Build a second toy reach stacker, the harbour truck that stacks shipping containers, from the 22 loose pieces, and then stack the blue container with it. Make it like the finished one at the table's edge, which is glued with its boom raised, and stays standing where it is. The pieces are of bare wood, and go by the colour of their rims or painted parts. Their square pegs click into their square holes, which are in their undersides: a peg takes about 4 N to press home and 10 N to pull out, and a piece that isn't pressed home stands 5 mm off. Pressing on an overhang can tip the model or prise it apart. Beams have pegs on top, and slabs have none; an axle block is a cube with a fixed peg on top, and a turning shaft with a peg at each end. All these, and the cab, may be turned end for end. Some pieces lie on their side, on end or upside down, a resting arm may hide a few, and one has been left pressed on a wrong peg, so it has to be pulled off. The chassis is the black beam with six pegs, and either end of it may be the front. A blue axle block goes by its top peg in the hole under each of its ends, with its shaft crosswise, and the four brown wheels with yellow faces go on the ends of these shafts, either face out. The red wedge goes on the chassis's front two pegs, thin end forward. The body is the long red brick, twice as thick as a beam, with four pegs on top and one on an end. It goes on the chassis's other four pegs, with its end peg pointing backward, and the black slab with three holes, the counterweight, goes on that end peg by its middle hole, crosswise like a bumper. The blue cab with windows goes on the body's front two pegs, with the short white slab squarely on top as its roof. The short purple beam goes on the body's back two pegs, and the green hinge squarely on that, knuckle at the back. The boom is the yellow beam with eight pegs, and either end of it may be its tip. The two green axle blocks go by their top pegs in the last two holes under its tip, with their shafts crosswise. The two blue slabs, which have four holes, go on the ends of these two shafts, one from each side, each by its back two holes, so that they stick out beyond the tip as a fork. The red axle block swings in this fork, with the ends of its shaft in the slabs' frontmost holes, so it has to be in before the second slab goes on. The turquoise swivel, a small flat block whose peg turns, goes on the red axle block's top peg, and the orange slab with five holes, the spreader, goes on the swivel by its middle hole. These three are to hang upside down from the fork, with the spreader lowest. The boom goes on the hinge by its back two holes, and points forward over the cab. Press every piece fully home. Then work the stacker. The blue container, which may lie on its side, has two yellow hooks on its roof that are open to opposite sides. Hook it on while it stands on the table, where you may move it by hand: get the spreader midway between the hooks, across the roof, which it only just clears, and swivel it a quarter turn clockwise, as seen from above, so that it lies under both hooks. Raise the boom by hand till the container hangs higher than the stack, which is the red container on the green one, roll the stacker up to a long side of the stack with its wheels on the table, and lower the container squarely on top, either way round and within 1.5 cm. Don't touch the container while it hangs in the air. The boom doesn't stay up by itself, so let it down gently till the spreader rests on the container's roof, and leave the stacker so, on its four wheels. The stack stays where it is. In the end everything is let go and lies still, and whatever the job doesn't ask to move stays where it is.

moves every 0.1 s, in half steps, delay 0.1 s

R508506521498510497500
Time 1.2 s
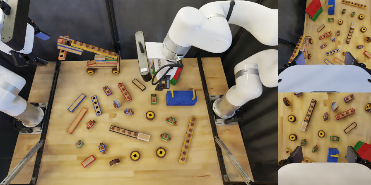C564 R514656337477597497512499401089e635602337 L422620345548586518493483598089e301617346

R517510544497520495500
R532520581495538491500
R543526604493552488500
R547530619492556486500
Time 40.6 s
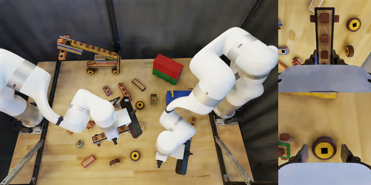C564 R525745280500600500525500597069e582609332 L466711297498600499463500593031e374604327

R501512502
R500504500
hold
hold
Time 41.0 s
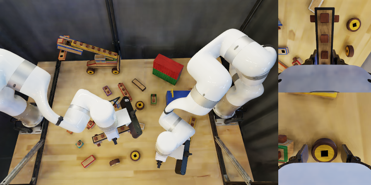C564 R525747280500600500525500597069e580610331 L466711297498600499463500593031e374604327

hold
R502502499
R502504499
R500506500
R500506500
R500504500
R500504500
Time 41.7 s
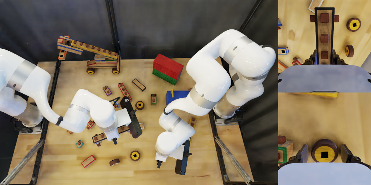C564 R525748280501600500525500597069e579610331 L466711297498600499463500593031e374604327

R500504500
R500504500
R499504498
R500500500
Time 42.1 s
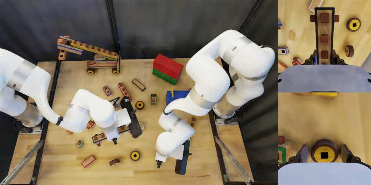C564 R525748280500600500525500597070e579611331 L466711297498600499463500593031e374604327

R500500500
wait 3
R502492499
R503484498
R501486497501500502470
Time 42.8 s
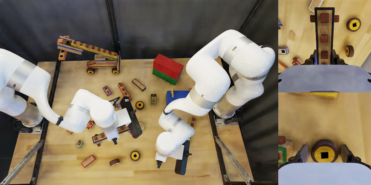C564 R525748280501600500525500597070e579611331 L466711297498600499463500593031e374604327

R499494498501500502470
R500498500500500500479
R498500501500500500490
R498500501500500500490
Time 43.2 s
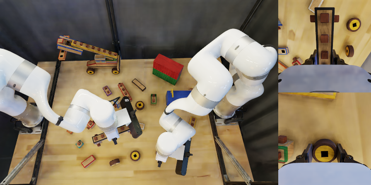C564 R525746279500600500525499597051e580610331 L466711297498600499463500593031e374604327

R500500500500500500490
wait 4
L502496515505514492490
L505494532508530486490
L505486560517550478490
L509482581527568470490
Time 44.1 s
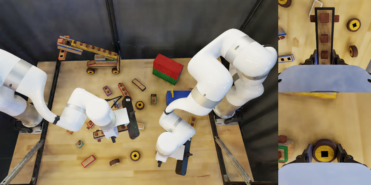C564 R525746280500600501525499597051e580610331 L468710302506600504482497598031e370602327

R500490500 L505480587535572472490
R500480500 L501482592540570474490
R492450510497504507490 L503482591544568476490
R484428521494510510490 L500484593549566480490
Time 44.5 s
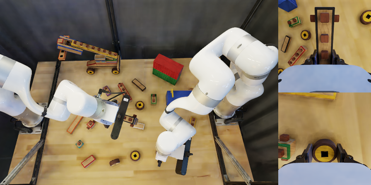C564 R525743280500600500526500597051e584608332 L472705320535592519534468588031e357599325

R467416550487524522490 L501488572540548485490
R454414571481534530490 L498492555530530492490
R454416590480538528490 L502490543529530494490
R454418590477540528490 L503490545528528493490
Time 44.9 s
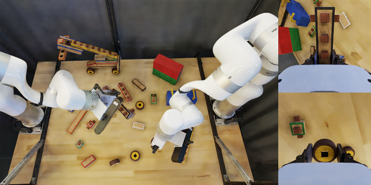C564 R516726291483598489544517588051e601602336 L472702334553580529557442558031e352599325

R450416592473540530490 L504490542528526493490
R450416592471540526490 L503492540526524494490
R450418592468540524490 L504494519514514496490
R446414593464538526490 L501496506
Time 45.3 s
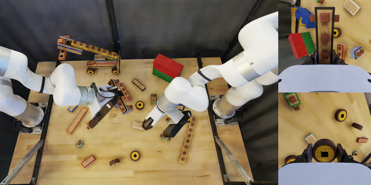C564 R506708310459588477561545566051e618600338 L473700342562571533563430533031e351599325

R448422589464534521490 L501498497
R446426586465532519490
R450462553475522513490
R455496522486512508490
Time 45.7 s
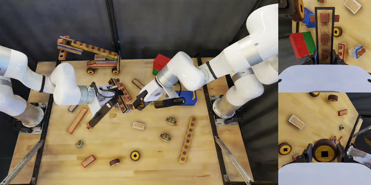C564 R495693326440574468564568536051e622600343 L473700342563571533563429533031e351599325

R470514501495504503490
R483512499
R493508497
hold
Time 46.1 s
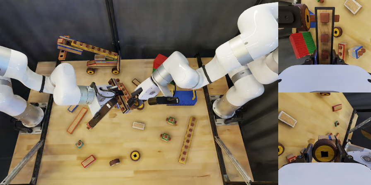C564 R489695327437571467563571531051e616600343 L473700342563571533563429533031e351599325

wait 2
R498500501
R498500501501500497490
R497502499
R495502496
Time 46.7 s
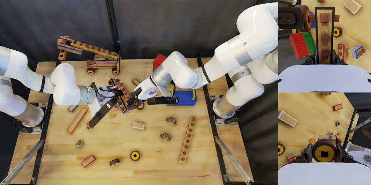C564 R489695327438571467564570531051e616600343 L473700342563571533563429533031e351599325

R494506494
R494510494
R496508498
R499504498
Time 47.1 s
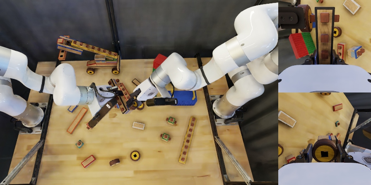C564 R488696326438571467564570531051e614600343 L473701342562571533563429532031e351599325

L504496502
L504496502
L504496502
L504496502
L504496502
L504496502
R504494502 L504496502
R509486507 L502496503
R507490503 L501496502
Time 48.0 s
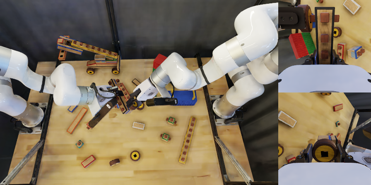C564 R488696327438571467564570531051e614600343 L473700342563571533563429533031e352599325

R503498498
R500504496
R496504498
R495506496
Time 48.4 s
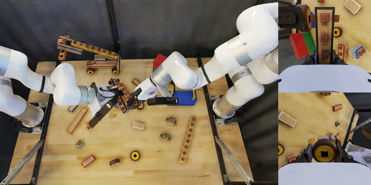C564 R489695327438571467564570531051e615600343 L473700342563571533563429533031e351599325

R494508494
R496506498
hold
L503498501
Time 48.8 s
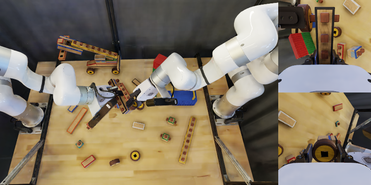C564 R488696326438571467564570531051e614600343 L473701342562571533563430532031e351599325

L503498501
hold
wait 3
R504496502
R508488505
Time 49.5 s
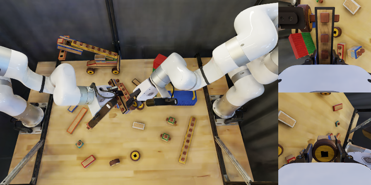C564 R488696326438571467564570531051e614600343 L473700342562571533563429532031e352599325

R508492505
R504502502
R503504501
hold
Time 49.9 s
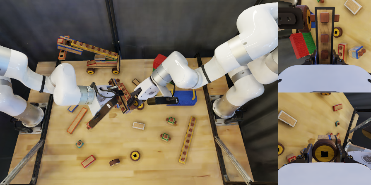C564 R489695327438571467564570531051e616600343 L474700342563571533563429533031e352599325

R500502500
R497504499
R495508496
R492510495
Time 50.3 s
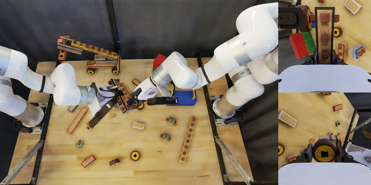C564 R489696327438571467564570531051e615600343 L473700342563571533563429533031e352599325

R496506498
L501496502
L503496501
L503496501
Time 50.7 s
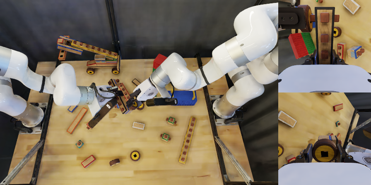C564 R488697327438571467564570531051e614600343 L473701342562571533563430532031e352599325

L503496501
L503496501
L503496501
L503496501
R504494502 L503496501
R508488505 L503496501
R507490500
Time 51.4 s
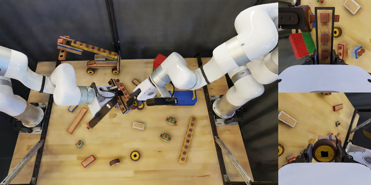C564 R489696327438571467564570531051e614600343 L473700342563571533563429533031e352599325

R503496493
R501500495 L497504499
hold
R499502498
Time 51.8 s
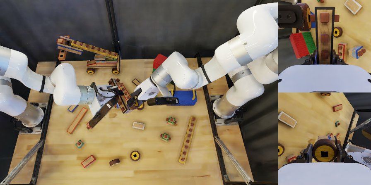C564 R489695326438571467564570531051e616600343 L474700342563570533562429533031e351599325

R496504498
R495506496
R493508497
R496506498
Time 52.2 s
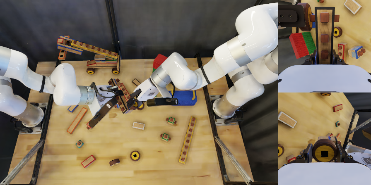C564 R489696326438571467564570531051e615600343 L473700342563571533563429533031e351599325

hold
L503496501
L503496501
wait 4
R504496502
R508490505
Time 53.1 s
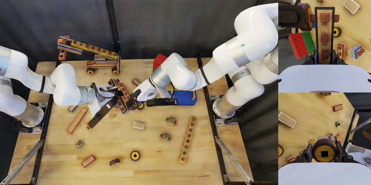C564 R488696326438571467564570531051e614600343 L473701342562571533563429533031e352599325

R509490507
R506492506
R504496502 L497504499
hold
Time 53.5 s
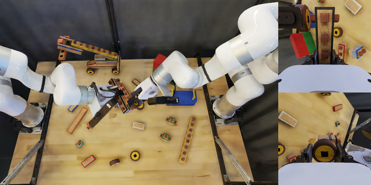C564 R490694327438571467564570531051e617600343 L474700342563570533562429533031e351599325

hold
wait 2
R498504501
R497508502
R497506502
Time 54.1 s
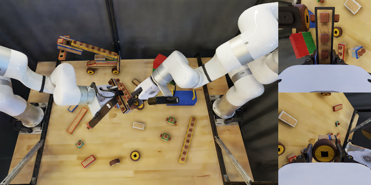C564 R490695327438571467564570531051e617600343 L473700342563571533563429533031e351599325

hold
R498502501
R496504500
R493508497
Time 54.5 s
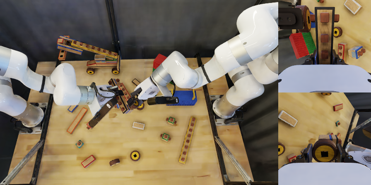C564 R489695327438571467564570531051e616600343 L473700342563571533563429533031e352599325

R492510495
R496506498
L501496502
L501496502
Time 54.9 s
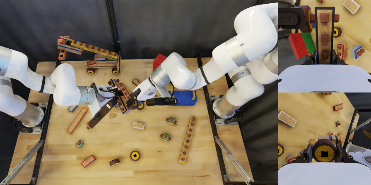C564 R488697327438571467564570531051e614600343 L473701342562571533563430533031e352599325

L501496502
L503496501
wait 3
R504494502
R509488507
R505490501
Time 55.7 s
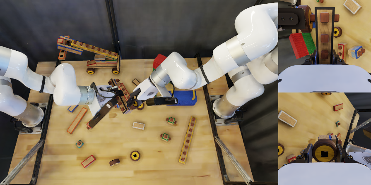C564 R489696327438572467564570531051e614600343 L474700342563571533563429533031e351599325

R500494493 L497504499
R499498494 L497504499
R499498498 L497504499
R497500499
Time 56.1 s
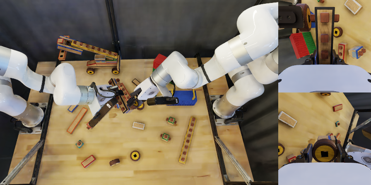C564 R489695327438572467564570531051e616600343 L474700342563570533562429533031e351599325

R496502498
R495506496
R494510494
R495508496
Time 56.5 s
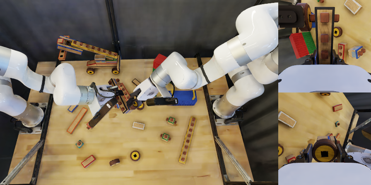C564 R488695326438571467564570531051e615600343 L473700342563571533563429533031e351599325

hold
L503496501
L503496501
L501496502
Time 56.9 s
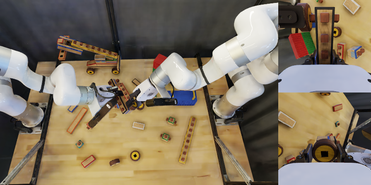C564 R488696326438571467564570531051e614600343 L473701342562571533563429532031e351599325

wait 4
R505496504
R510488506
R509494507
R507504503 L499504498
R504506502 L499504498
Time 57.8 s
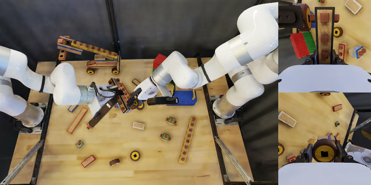C564 R489695327438571467564570531051e616600343 L474700342563570533562429533031e351599325

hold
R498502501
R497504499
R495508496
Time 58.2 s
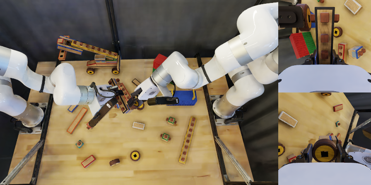C564 R489695327438571467564570531051e616600343 L473700342563571533563429533031e351599325

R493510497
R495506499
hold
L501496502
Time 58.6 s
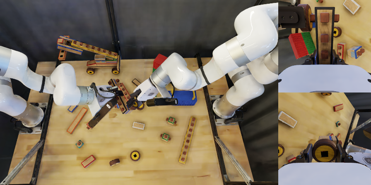C564 R489697326438571467564570531051e614600343 L473701342562571533563430533031e352599325

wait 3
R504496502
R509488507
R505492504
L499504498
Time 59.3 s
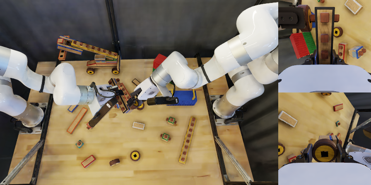C564 R489695327438572467564570531051e616600343 L474700342563570533562429533031e351599325

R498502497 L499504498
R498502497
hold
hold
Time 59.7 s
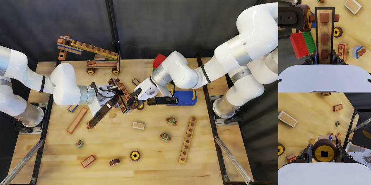C564 R489695327438572467564570531051e615600343 L473700342563571533562429533031e351599325

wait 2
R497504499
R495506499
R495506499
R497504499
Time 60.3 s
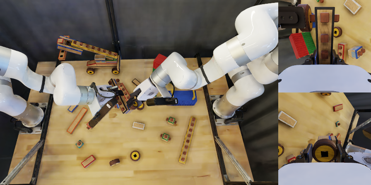C564 R488696326438571467564570531051e614600343 L473700342563571533563429533031e351599325

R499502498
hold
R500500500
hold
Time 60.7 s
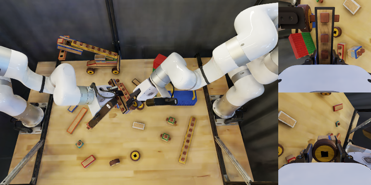C564 R488696326438571467564570531051e614600343 L473701342562571533563429533031e352599325

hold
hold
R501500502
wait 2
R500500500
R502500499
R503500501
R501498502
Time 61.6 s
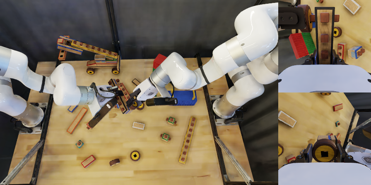C564 R488696326438571467564570531051e614600343 L473700342562571533563429533031e352599325

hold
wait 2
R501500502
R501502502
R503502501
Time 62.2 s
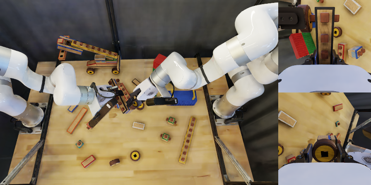C564 R488696327438571467564570531051e614600343 L473700342563571533563429533031e351599325

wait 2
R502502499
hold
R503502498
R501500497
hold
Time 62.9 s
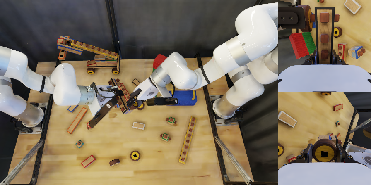C564 R489696327438571467564570531051e615600343 L473700342563571533563429533031e351599325

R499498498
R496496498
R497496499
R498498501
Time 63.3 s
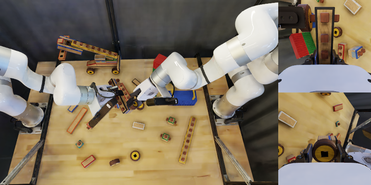C564 R488696326438572467564570531051e615600343 L473700342563571533563429533031e351599325

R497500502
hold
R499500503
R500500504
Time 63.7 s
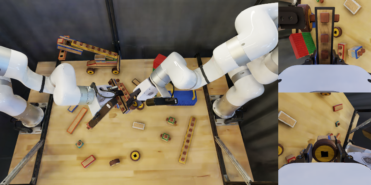C564 R488696326438572467564570531051e614600343 L473700342563571533563429533031e351599325

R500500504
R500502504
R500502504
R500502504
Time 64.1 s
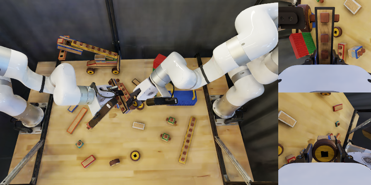C564 R488696327438571467564570531051e614600343 L473700342562571533563429533031e351599325

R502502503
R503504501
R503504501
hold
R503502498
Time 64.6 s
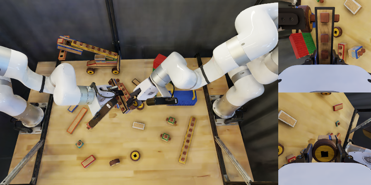C564 R488696327438571467564570531051e614600343 L473700342563571533563429533031e351599325

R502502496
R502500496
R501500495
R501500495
